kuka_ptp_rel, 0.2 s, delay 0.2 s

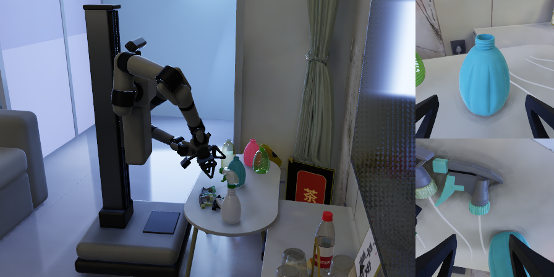R joints -85 31 -118 -104 -58 -8 -31, 323 -73 94, 25 9 -96, -34 94 0, 52. L joints 42 41 -18 -137 4 0 6, 354 65 103, 91 -37 -17, -38 -93 0, 90. Camera 501 -1749 876, -10 93 -34, 99 11 0

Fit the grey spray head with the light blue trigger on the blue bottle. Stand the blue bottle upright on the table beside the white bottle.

R: PTP_REL {A1 1.57, A2 -0.44, A3 0.00, A4 1.46, A5 -0.81, A6 0.33, A7 0.29}
R: GRIP(52.2)
L: PTP_REL {A1 -1.19, A2 -1.94, A3 -0.78, A4 1.24, A5 -0.90, A6 0.59, A7 -0.42}
